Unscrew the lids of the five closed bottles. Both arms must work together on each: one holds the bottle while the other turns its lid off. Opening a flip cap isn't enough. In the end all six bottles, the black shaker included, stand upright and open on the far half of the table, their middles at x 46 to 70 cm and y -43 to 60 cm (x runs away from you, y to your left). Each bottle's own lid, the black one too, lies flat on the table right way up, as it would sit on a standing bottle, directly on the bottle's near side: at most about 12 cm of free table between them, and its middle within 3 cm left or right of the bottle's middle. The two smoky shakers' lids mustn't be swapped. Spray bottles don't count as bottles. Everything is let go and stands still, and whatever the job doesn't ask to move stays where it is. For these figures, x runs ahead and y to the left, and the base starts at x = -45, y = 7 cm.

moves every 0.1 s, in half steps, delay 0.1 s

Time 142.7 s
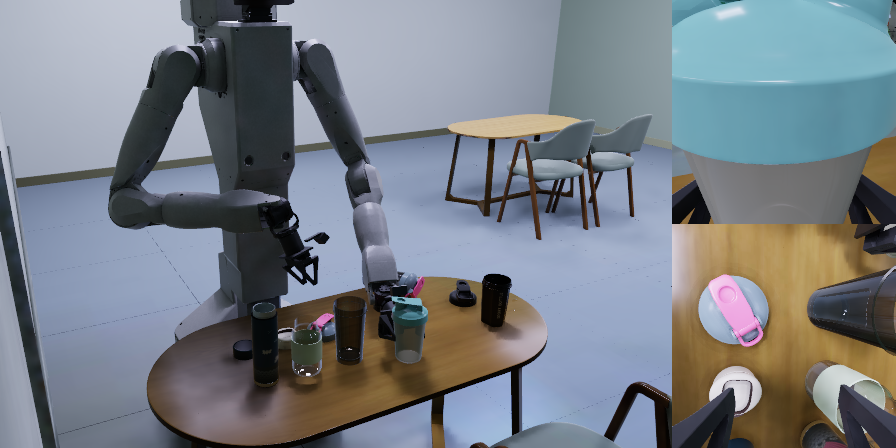C520 R480684642542590486544467417064e353642678 L548706607523500403403501477078e516645749 E500564

R476462498511522472500e467516591 L483440511505508473490
R478462499513520471500 L479432514504508466490
R480466503513518471500 L480430516505508462490
R480468499514516474500 L474428515504508459490
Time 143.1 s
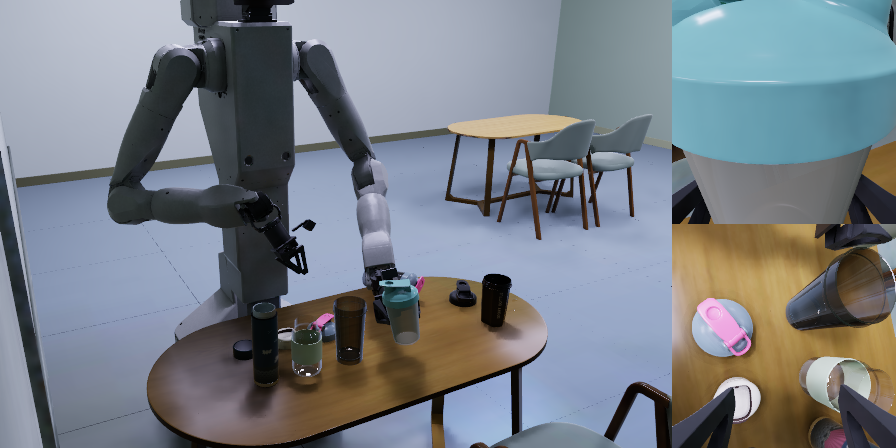C520 R476675640557580484523465409064e348644694 L543693609518499402404521482078e523643758 E500564

R481468497514516474500 L474428515503508461490
R483464493516514474500e503510572 L469430515503508461490
R482464495517514473500e508510570 L466432516503508461490e527488539
R484464496520512472500 L463436519501506460490e521488536
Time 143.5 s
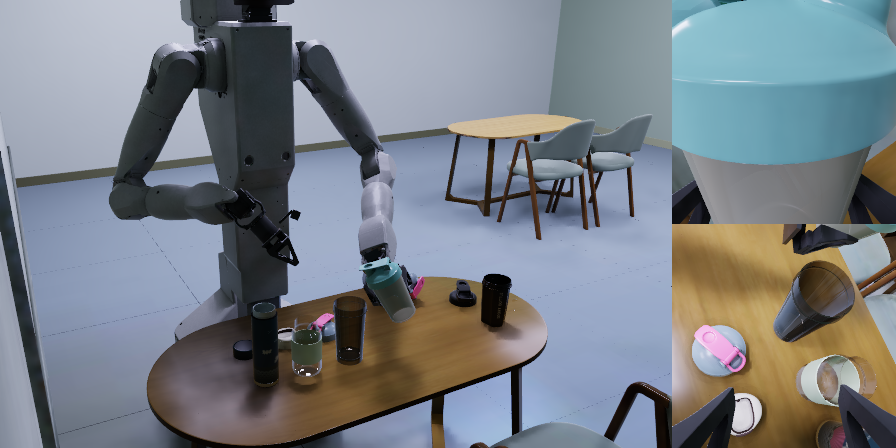C520 R472666637570570484507471404064e346645706 L535678611512497401413548489078e530639766 E500564

R482466495519512474500 L459442521500504462490
R482464491519510474500 L450446521500506462490
R482462491521510473500 L450446521500506462490
R484464492520508475500 L451454524498506461490
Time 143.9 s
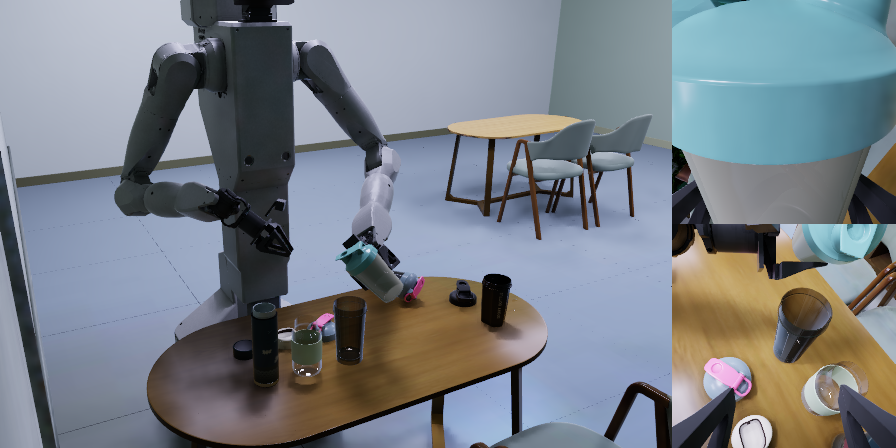C520 R468658634581556486494485401064e348646716 L524667615506496400429570493078e534636772 E500564

R485466490519506476500 L449460523497506462490
R493478496513504484500 L469476515499502477490
R492480494512504486500 L470480514498502478490
R491478495515502485500 L470480514497500476490
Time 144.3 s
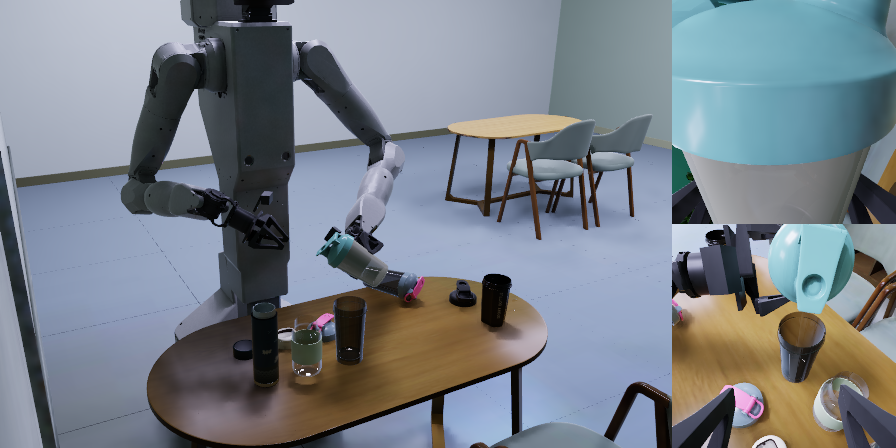C520 R465651633588545489489498401064e351646721 L515661619501495400446584495078e538633776 E500564

R489480492515502485500 L466480513497502476490
R494490494507502490500 L480486508497502485490
R496492498506500492500 L487488507498500487490
R495492497508500493500 L490488506498498487490
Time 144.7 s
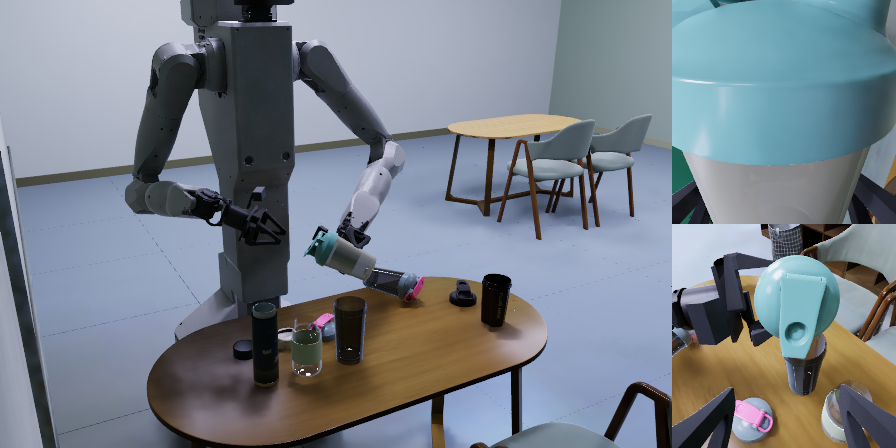C520 R464646631592538491488506401064e353647723 L507659622498494400457590496078e539633777 E500564

R494492494507500495500 L488488505498500487490
R496494495506502494500 L489492503497500489490
R497496496506500494500 L495492502498500490490
R497498496505500496500 L496490503498500492490
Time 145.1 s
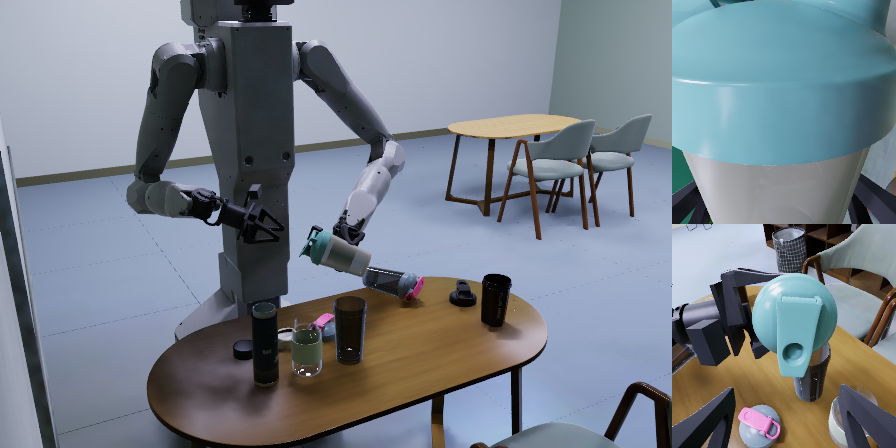C520 R463644631594534492488511401064e354647724 L504658623496494400463593496078e539632777 E500564

R497498496504500497500 L497488501498500492490
R496496495505500496500 L495490502498498492490
R497498496 L498492499497498494490
L501496498
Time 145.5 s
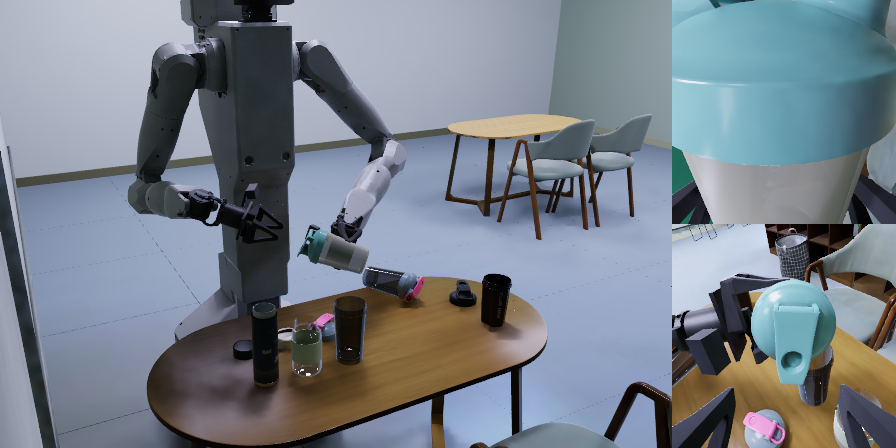C520 R462642631595532494489514402064e355647724 L502656624496493400467594495078e540632778 E500564

L505498498
L506496497
L506496497
L505498498
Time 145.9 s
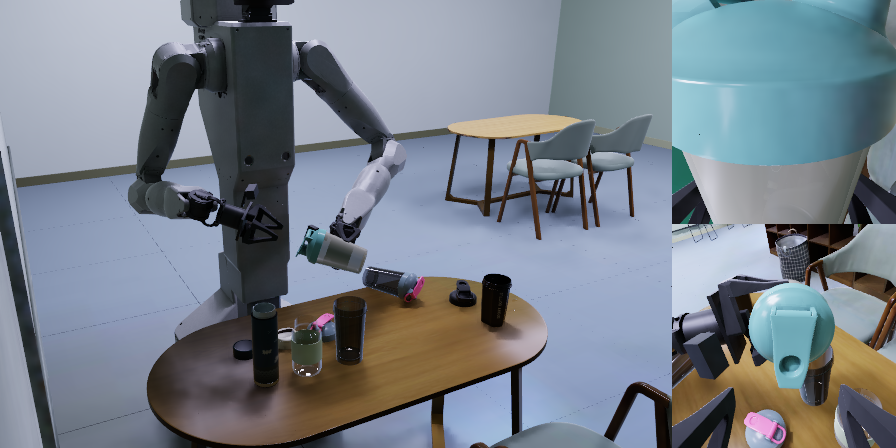C520 R462643631595532494489514402064e355647724 L502656624496493400468595495078e540632778 E500564

L505500498
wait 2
R504504500
R510506498502502501500
R522508493
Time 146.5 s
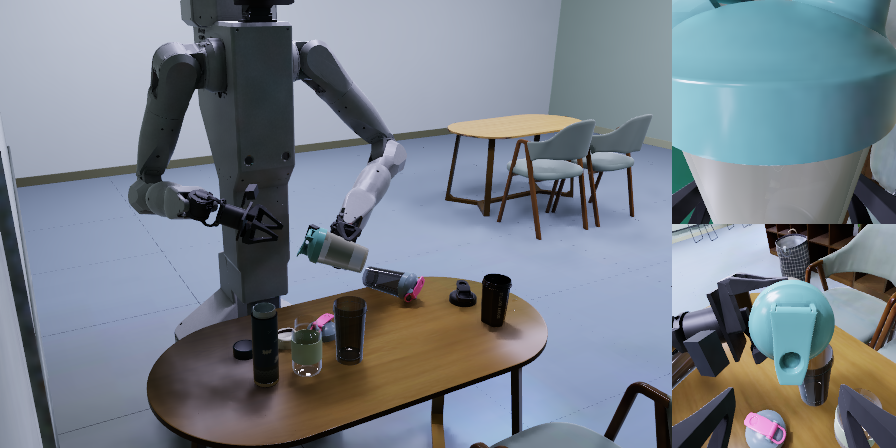C520 R462643630595532494488515402064e356648724 L502656624496492400468595494078e540632778 E500564

R532510492504502500500
R540512489
R543512487504504500500
R544514489
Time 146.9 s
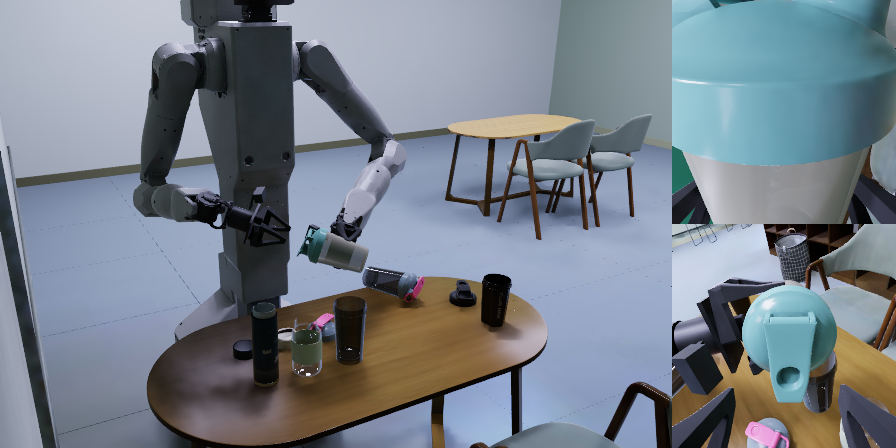C520 R468644629595532494487518402064e360649722 L502656624496492400468595494078e540632778 E500564

R544512494
R539514496
R535514494
R528512494
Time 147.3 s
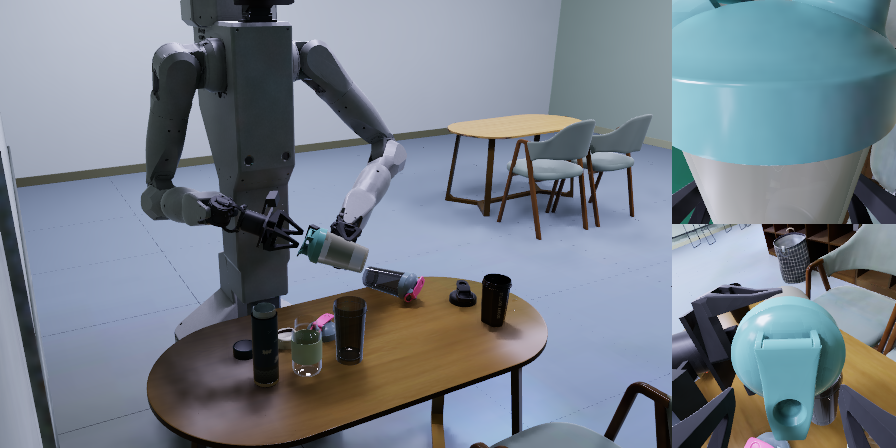C520 R476646628595532493487520403064e366650720 L502656624496492400468595494078e540632778 E500564

R522508498
R512506499
R505506498
R501506498500500500460
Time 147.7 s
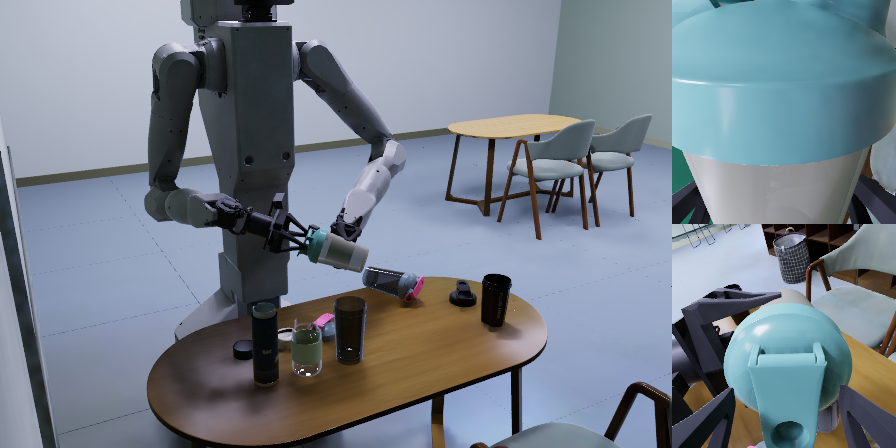C520 R480647628595532493487520403064e369651719 L502656624496492400468595494078e540632778 E500564

R501504498500500500460
R501504498500500500460
R500502500500500500463
R500502500500500500463
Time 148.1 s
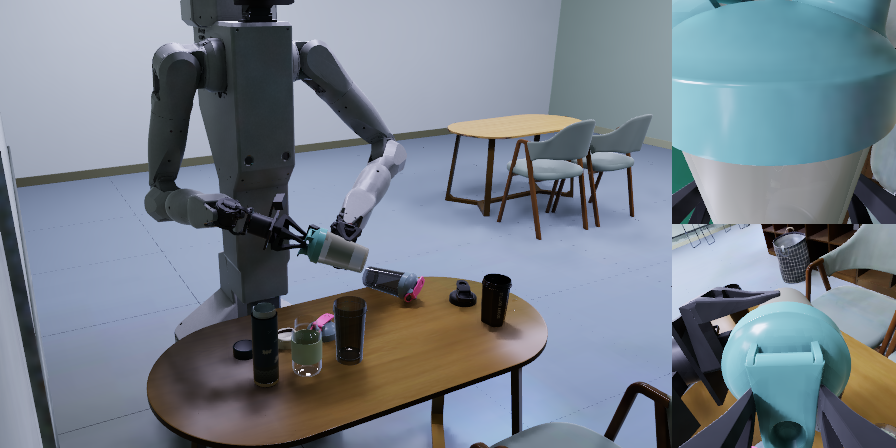C520 R480648627595532493487520403038e369651719 L502655624496492400468595494078e540632778 E500564

R500502500500500500463
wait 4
R500504500
R500504500
R500504500477494501490
R500504500455486503490
R498506499428476507490 L497506501
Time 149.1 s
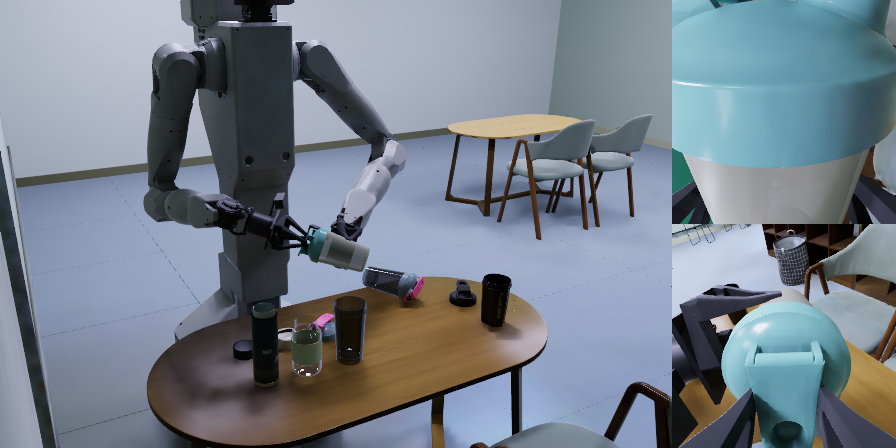C520 R480647628595531493489511401038e367651718 L503655624497491400469595493078e540632778 E500564

R495506497444482507490 L496506500
R495506497434478505490 L496504500
R498506499410470507490 L500502500
R496506498393464509490 L502504501
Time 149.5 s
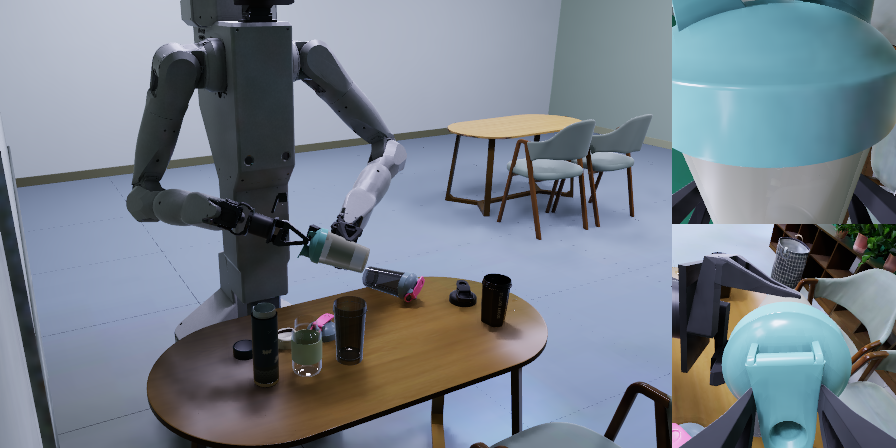C520 R481648628595531492505461408038e356648709 L503655624497493400469595494078e540632778 E500564

R493504496395464510490
R493504496396466508490 L504504500
R494504494403468507490e443470436 L504506500
R495504497438478506490e462480453 L504506500
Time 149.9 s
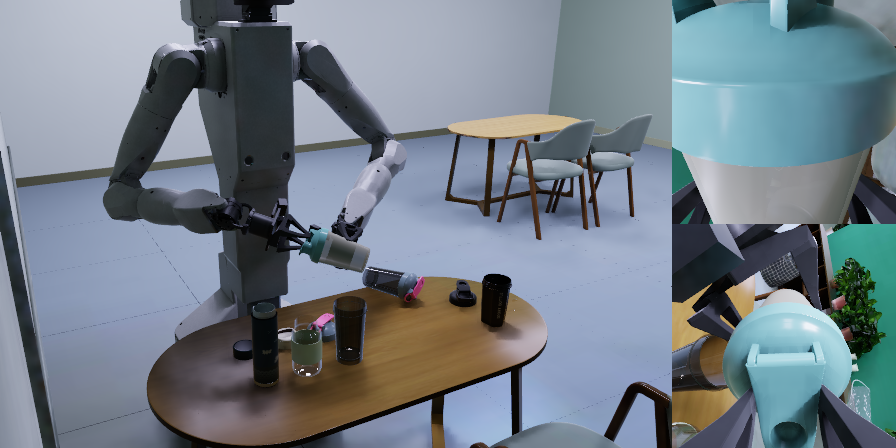C520 R481648628595531493526410464038e343643697 L503655624497492400469595494078e540632778 E500564

R496502495443480506490 L504506500
R497502496452486504490 L504504500
R499502497445482505490 L504506500
R496502498453484502490 L504506500
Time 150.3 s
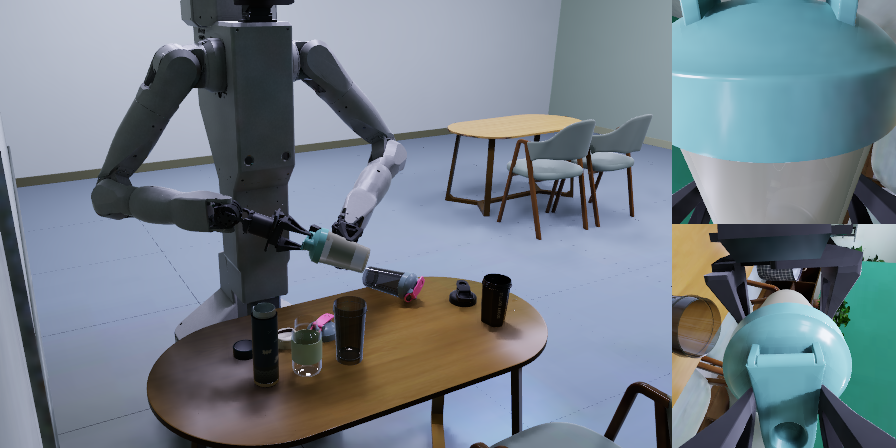C520 R480648628595531493531405507038e338639689 L504655624497492400468595494078e540632778 E500564

R497504494444482504490 L502506501
R498504499452484504490
R499502497454484505490 L500504500
R499502497452484504490
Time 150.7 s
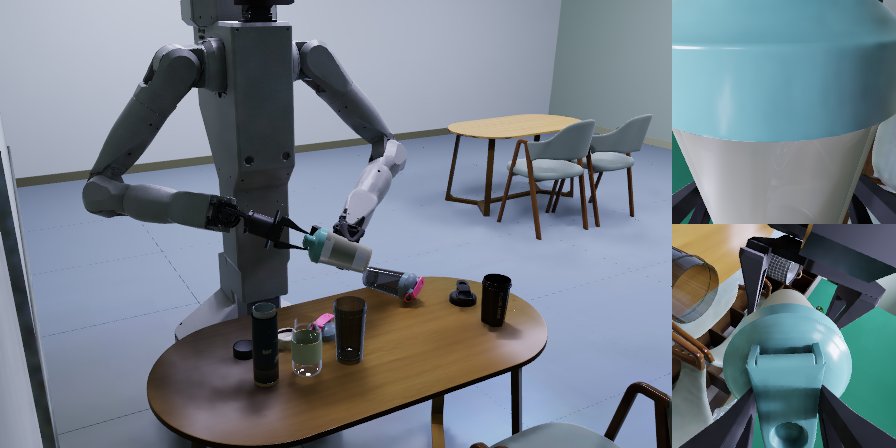C520 R480648628595531494531416544038e334636683 L505656624497492400469595494078e540632778 E500564

R495502497470490502490
R490500497491498500490
R480498499
R474496498
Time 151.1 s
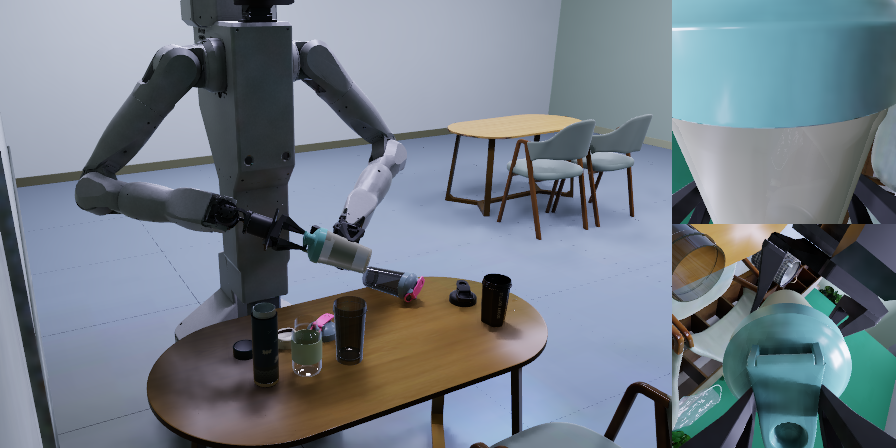C520 R479648627595531494528425560038e330632679 L504656624497492400469595494078e540631778 E500564

R464490499 L504502500
R459488501 L507502499
R458482507 L513498500
R459480510 L516496500
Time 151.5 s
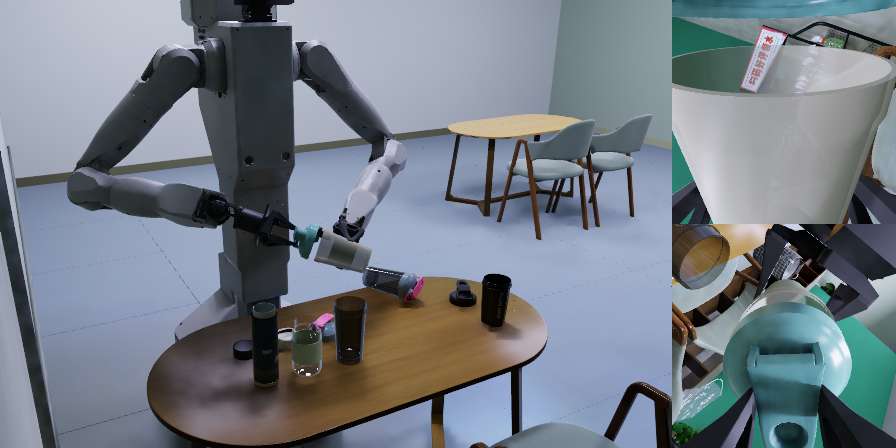C520 R473644626595531493529426560038e325629679 L504655624496492400468595494078e540631778 E500564

R466484509e462470495 L519494499
R474488506e467474494 L517496498
R478490504 L514496499
R482490504 L513498498
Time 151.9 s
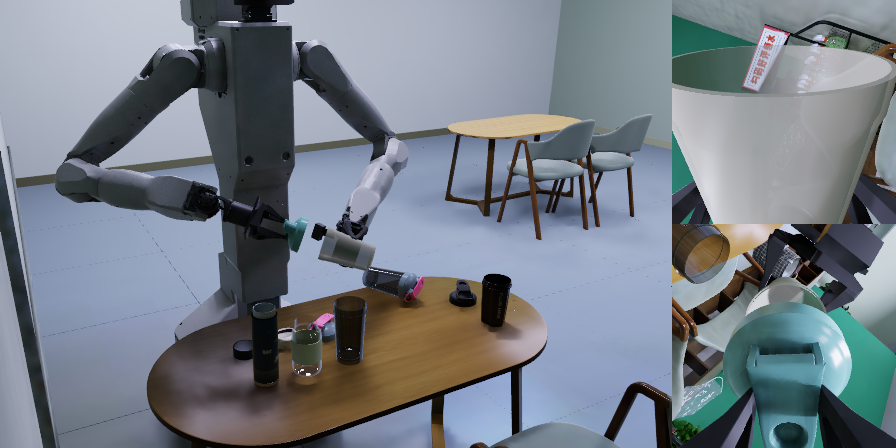C520 R467640627595531493529426560038e318623678 L507654624496492400469595493078e542630778 E500564

R484494505 L513498498
R486496506 L510500498
R489500503 L507500499
R489498503 L507500499
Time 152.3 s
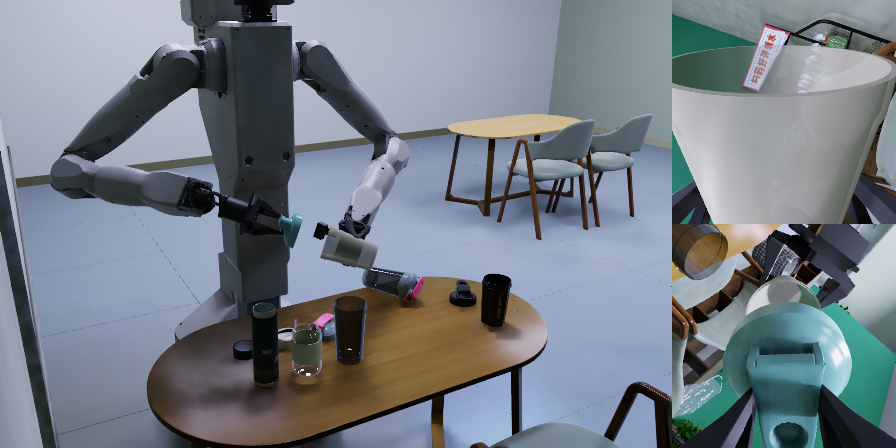C520 R464637628595531493529426560038e315621678 L508653624496492400469595493078e542630778 E500564

R487496502 L510500498
R489498503 L510500498
R494502503 L507502499
R498504504 L505502498
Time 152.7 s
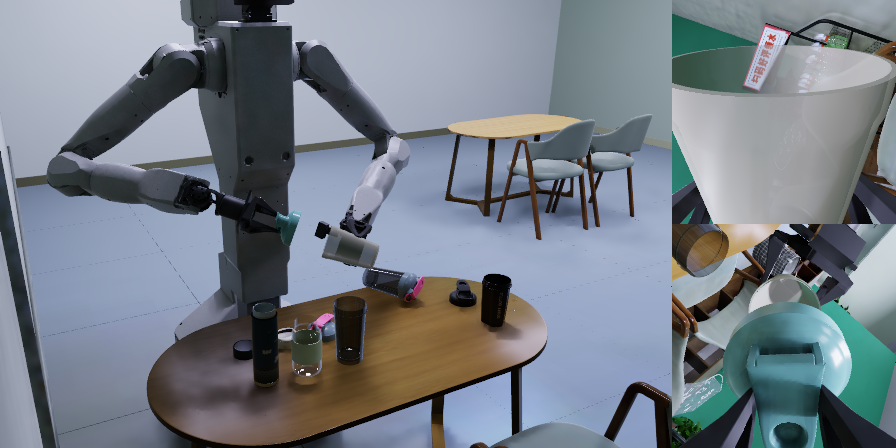C520 R463636628595531493529426561038e313619678 L509653624496492400469595493078e543629778 E500564

R499504502 L503502499
R499504502 L503502499
R499504502 L503502499
R500504500 L503504499
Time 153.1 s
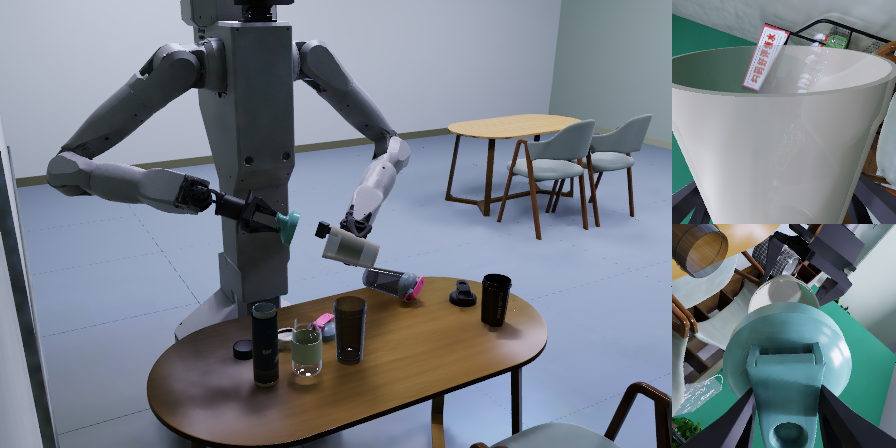C520 R463636628595531493529426560038e313619678 L509653624496492400469595494078e543629778 E500564

L503504499
L502504501
L502504501
L500504500
L500504500
L500504500
L500504500
L500504500 B500504500
L500504500 B499509500
L500504500 B499514500
L500504500 B499517500
B498519500
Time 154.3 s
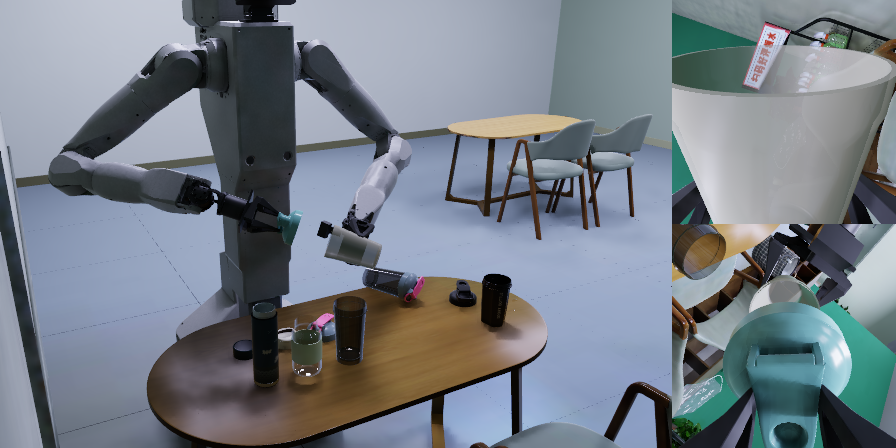C520 R464636629595531493529426560038e315619679 L511653624496492400469595494078e545629779 E500564

L500504500 B498519500
L500504500 B498519500
B498519500
L500504500 B498519500
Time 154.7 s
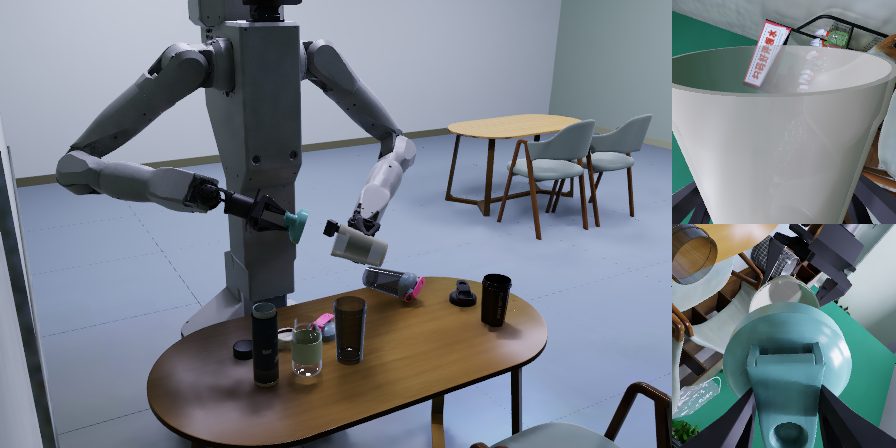C520 R468636631595531493529426560038e319619682 L516653627496492400469595494078e549629782 E500564

L500504500 B498519500
B498519500
B498519500
B498520500
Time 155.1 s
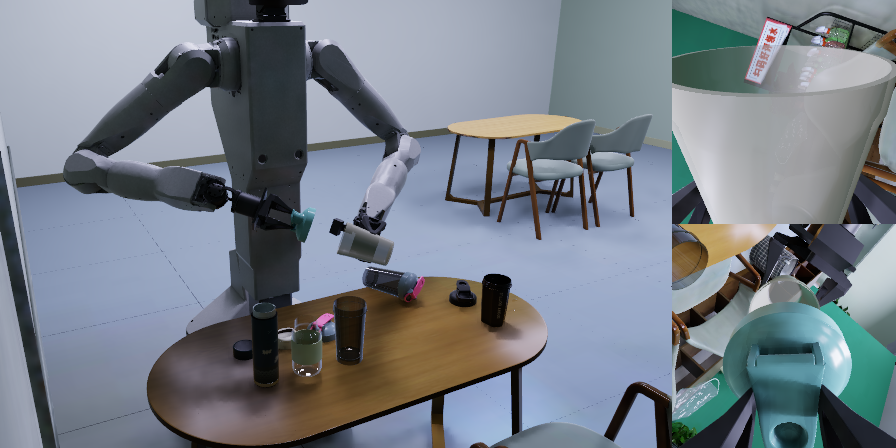C520 R472636634595531493529426560038e323619684 L520653629496492400469595494078e553629784 E500564

B498520500
B498520500
B498519500
B498519500
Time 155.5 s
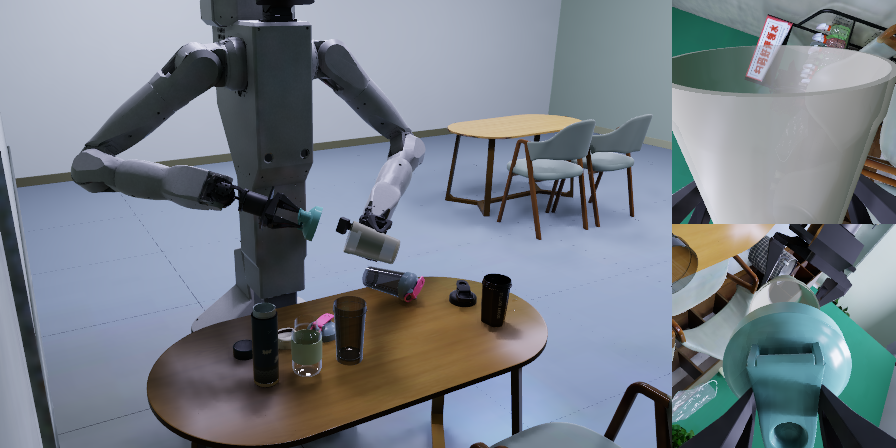C520 R477636637595531493529426560038e327619687 L524653632496492400469595494078e557629787 E500564

B498519500
B498519500
B498519500
R498504499 B498519500
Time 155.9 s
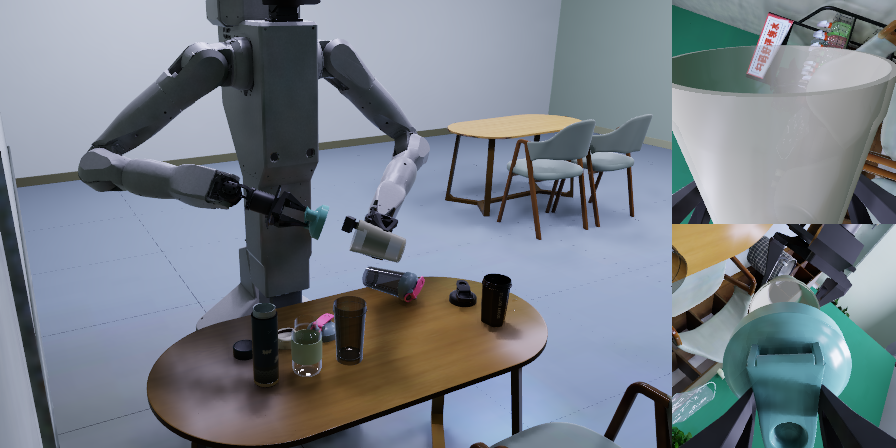C520 R481636639595531493529426560038e331619690 L528653635496492400469595494078e562629790 E500564

B498519500
B498519500
B498519500
B498519500
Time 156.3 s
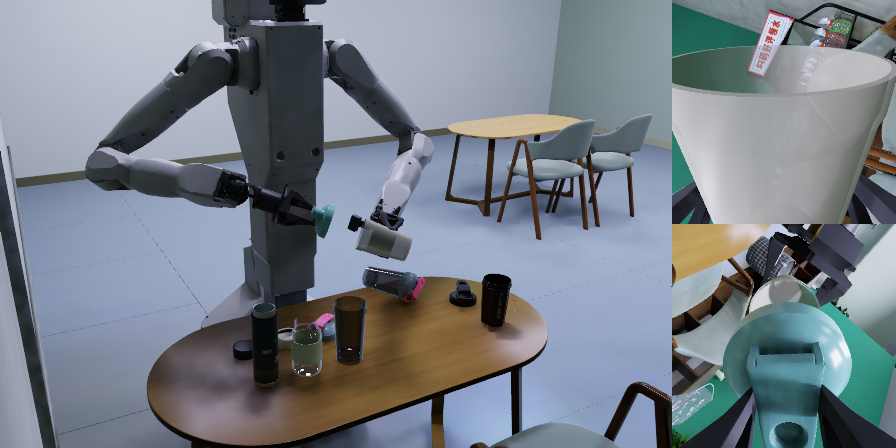C520 R485636642595531493529426560038e336619692 L532653637496492400469595494078e566629792 E500564

B498519500
B498515500
R499504502 B498510500
B498505500
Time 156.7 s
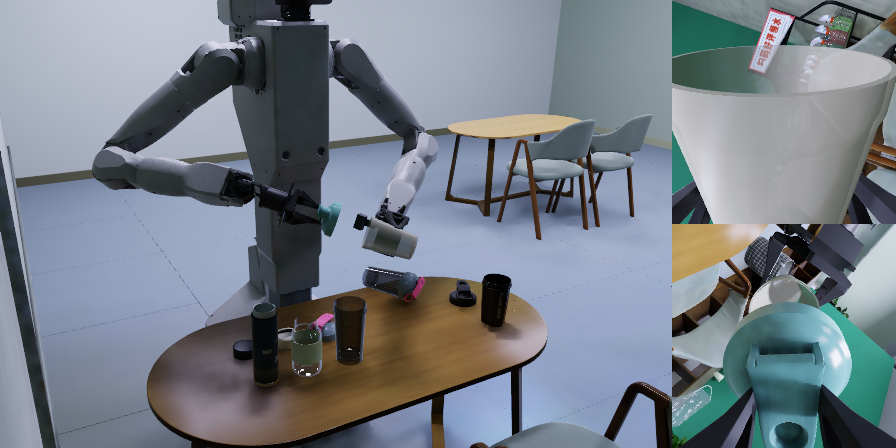C520 R489636644595531493529426560038e339619695 L536653640496492400469595494078e569629794 E500564

hold
hold
hold
R502504501501500503490 L498510499503500504490
R504506502 L499516497502500508490
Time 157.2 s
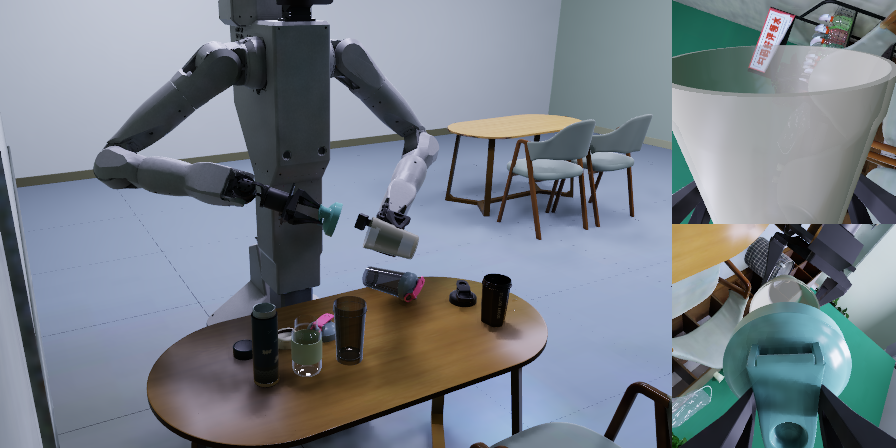C520 R489636645595531493529425560038e340619695 L537653640496492400468595494078e570629795 E500564

R509508505499502506490 L498532495501498519490
R510512507499502511490 L497546494502496526490
R514512512500502513490 L491562491503494533490
R517512511500504513490 L486572492504494539490
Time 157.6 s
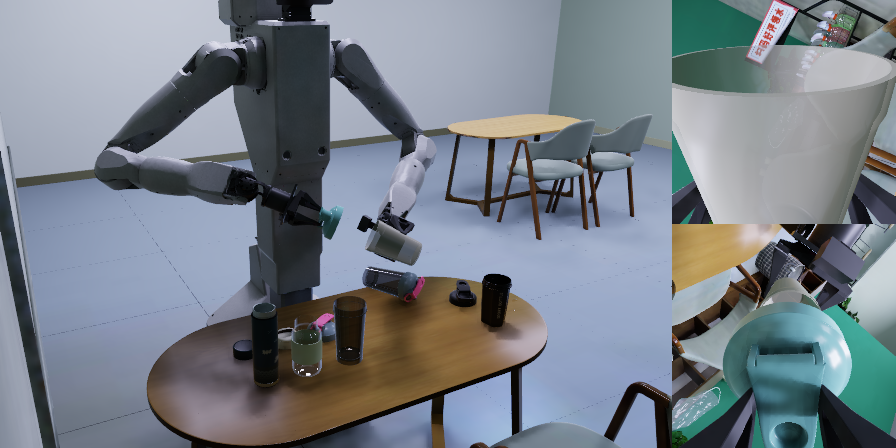C520 R490638645592537491535428559038e341620695 L539657638500493400456590493078e566632794 E500564

R518512509500504513490 L487574491503492540490
R518510512500502513490 L490568490502492539490
R517510511499502515490 L490568490499492540490
R518508509499504515490 L490568490499492540490
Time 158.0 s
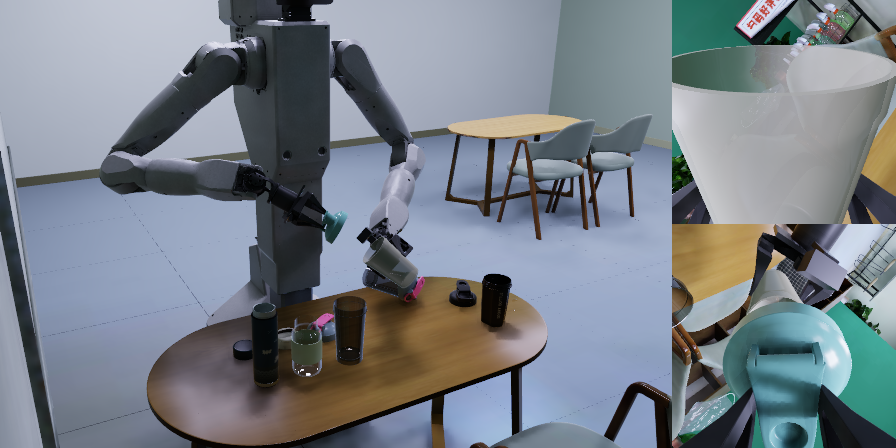C520 R492641647587547488545432558038e345623695 L537671636507495400433574492078e556639792 E500564

R517510511501502514490 L489570492499492540490
R518510512501502514490 L489570492500492538490
R518510509500502513490 L490568490497492539490
R519510510500502513490 L488568489497490539490e433530478
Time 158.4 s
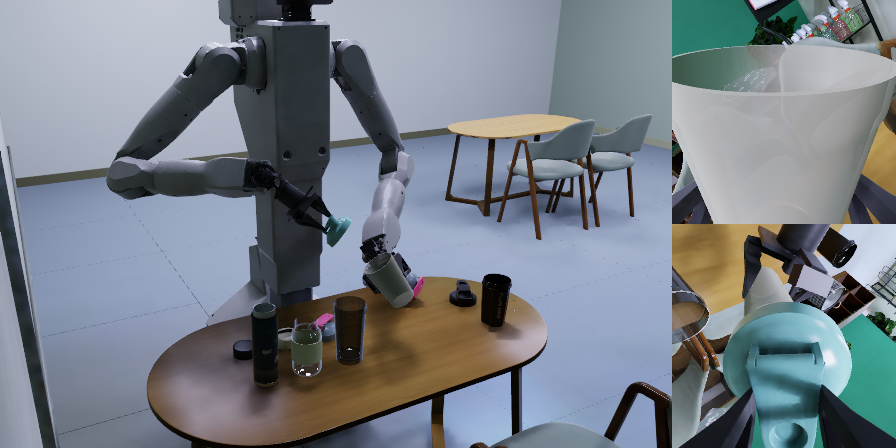C520 R495644649581558486554438556038e350626694 L537683634514497401416552487078e546644788 E500564

R518510509500502513490 L488570489495490538490e432530475
R518510509500502513490 L483572489495492540490
R519508510501502514490 L482572488495494538490
R518510512501502514490e532512474 L486568488495492538490
